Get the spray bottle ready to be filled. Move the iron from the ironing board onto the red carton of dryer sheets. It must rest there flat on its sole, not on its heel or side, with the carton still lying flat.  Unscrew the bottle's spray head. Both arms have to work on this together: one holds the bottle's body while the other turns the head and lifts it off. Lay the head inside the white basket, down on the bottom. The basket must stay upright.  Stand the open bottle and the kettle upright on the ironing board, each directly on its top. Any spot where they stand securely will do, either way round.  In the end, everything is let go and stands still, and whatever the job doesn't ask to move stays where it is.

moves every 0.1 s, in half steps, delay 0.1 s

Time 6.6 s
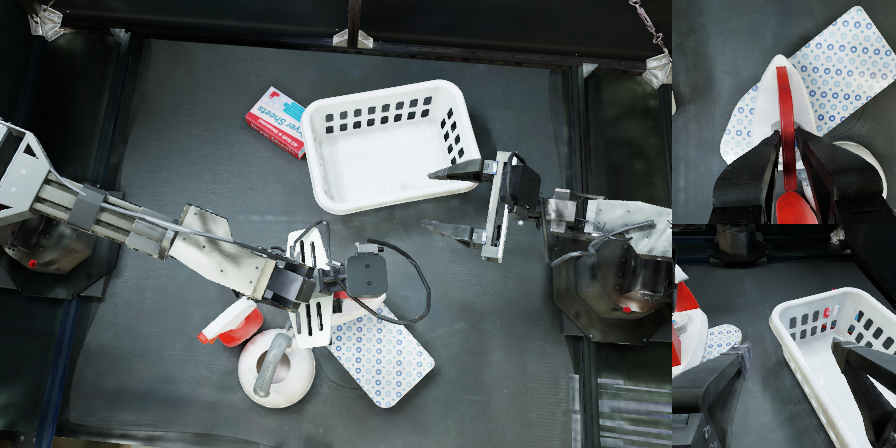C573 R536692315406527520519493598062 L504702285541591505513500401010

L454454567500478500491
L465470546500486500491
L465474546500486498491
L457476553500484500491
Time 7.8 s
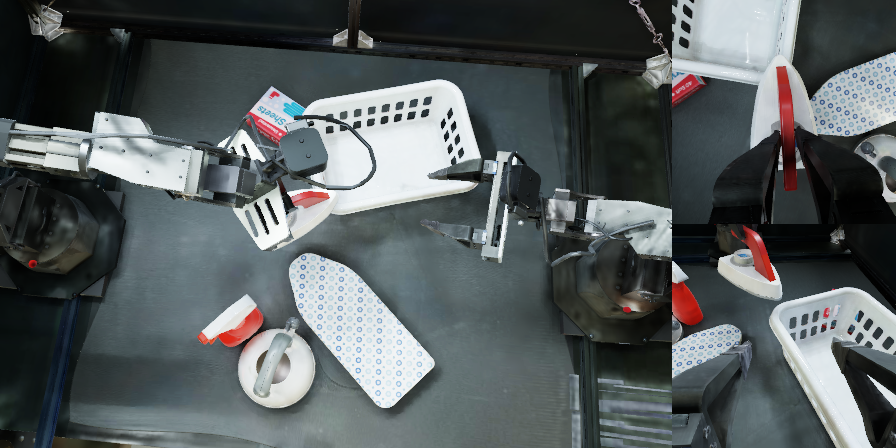C573 R536692315406527520519493598062 L487688314539591517541499409010

L448502567500480502491
L461504551500486502491
L463508550498486500491
L459510555500486500491
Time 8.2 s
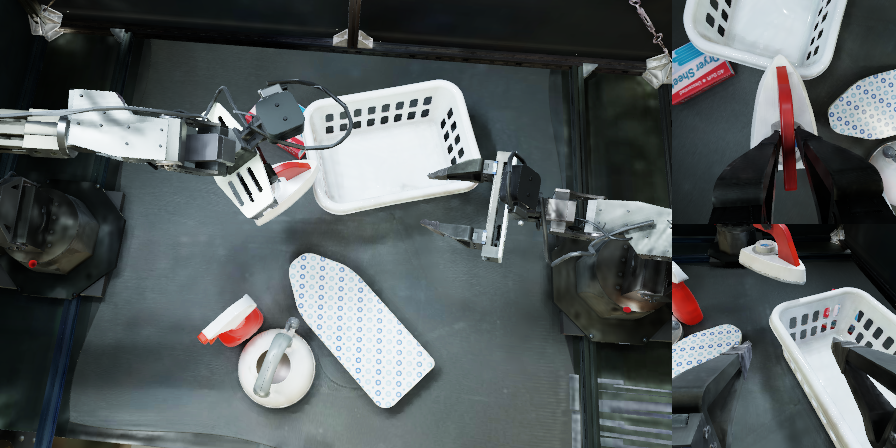C573 R536692315406527520519493598062 L480687324538590520550498414010

L456512569500482502491
L467510552500486502491
L475516552500486502491
L478520560498486500491
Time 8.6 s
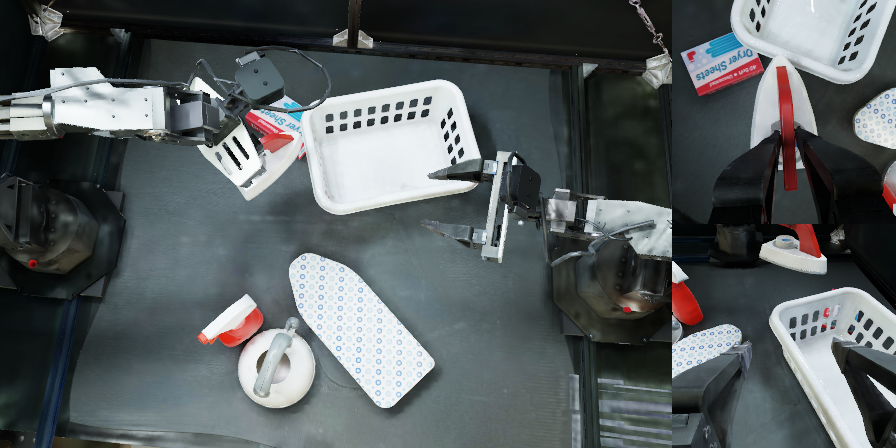C573 R536692315406527520519493598062 L474687334536590524559498419010

L475524574498482502491
L481520555500486502491
L489526553498486502491
L499534556498486502491
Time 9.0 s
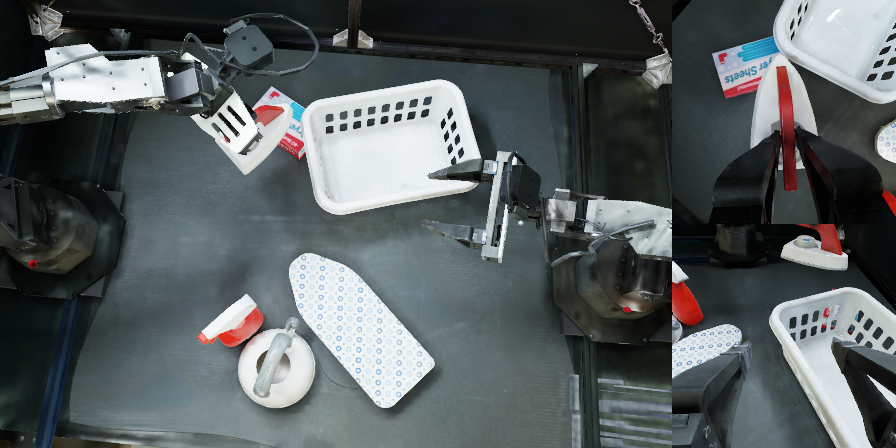C573 R536692315406527520519493598062 L471689345534590527566497425010

L501540574498482502491
L499530556498486504491
L509530552498488502491
L517538555500486500491
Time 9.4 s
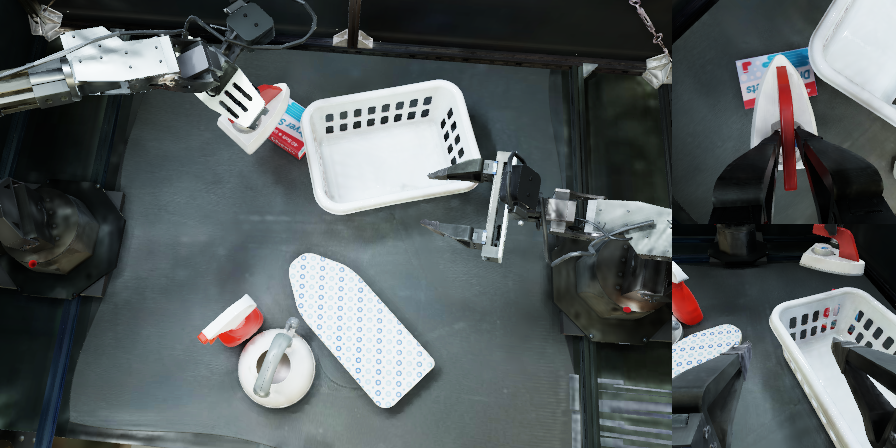C573 R536692315406527520519493598062 L471693356530591529573497432010

L518542561500484500491
L511534549500486500491
L514536529500490500491
L515540515500494500491
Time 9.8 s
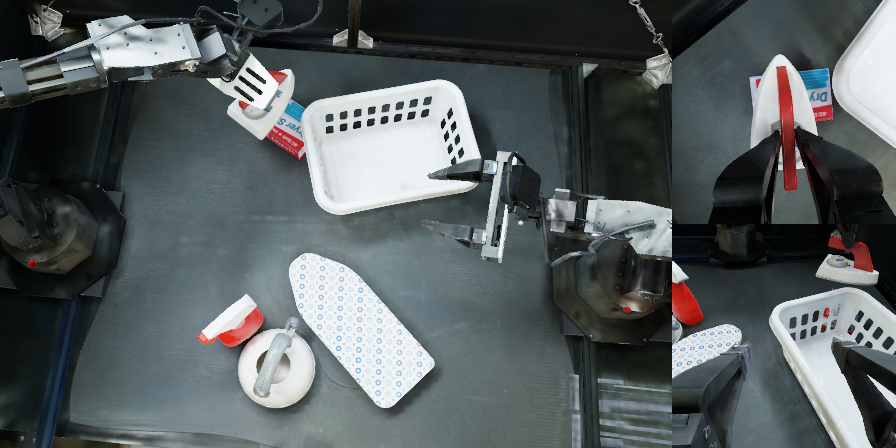C573 R536692315406527520519493598062 L473699365528591531578497438010

L514540507498494500491
L512536503
L508534501
L506530500500498502491
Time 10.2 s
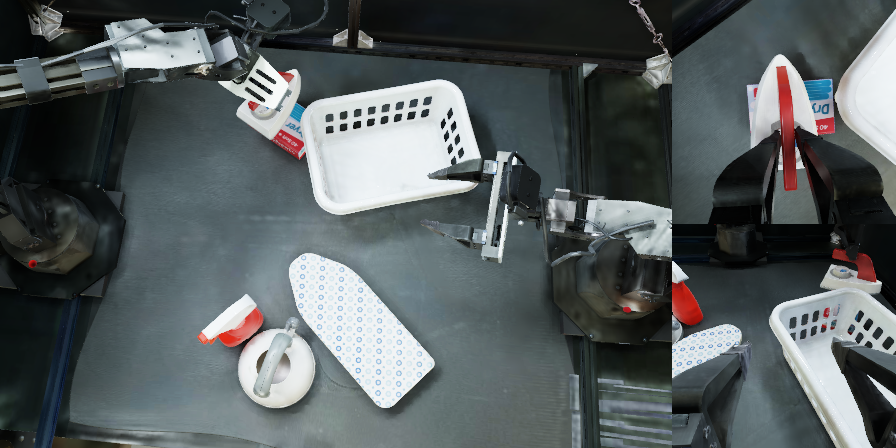C573 R536692315406527520519493598062 L476704367528590532580496440010

L502530500
L502530498498498502491
L500530498498498504491
L500530498
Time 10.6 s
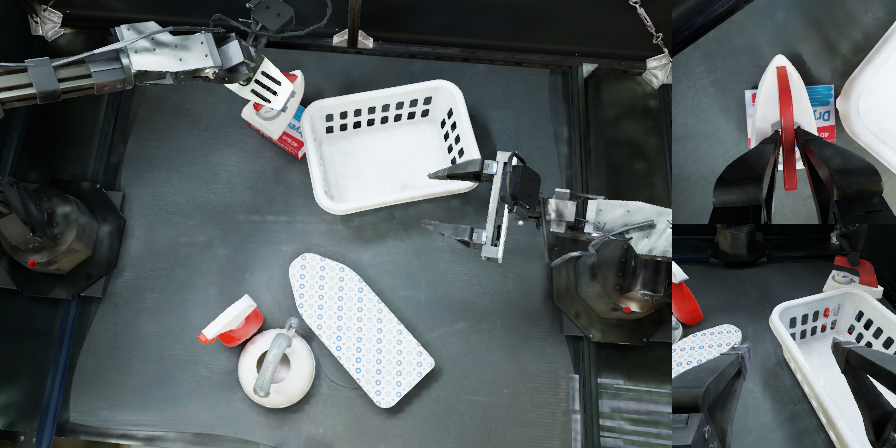C573 R536692315406527520519493598062 L477707368528590533581496442010

L498524496
L498518496
L496516494
L498514492
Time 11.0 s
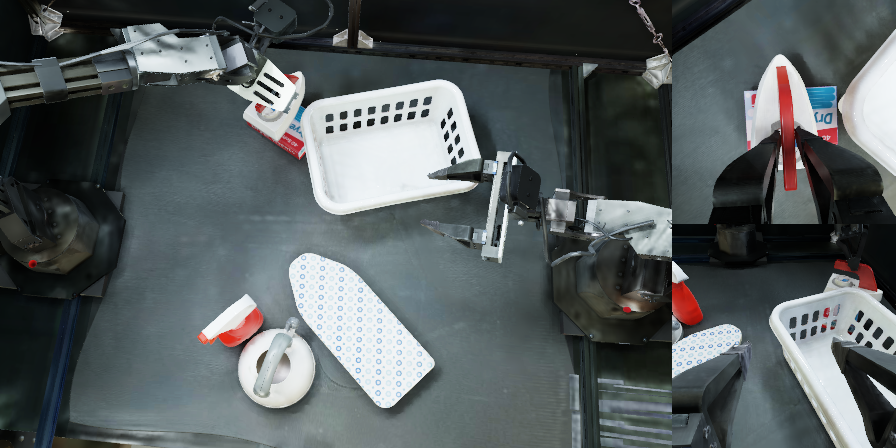C573 R536692315406527520519493598062 L477708369527590533581497442010

L496514494
L496512494
L500506496
L500504496
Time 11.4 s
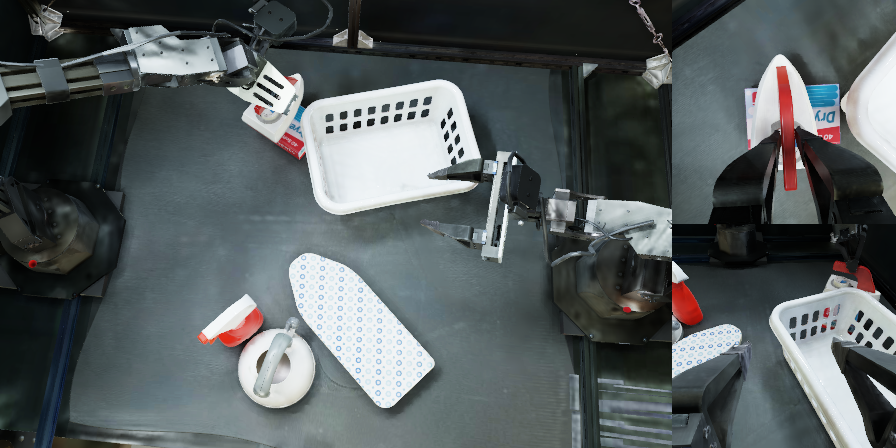C573 R536692315406527520519493598062 L477710368526591533582497442010

hold
hold
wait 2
L500522498
L502544500
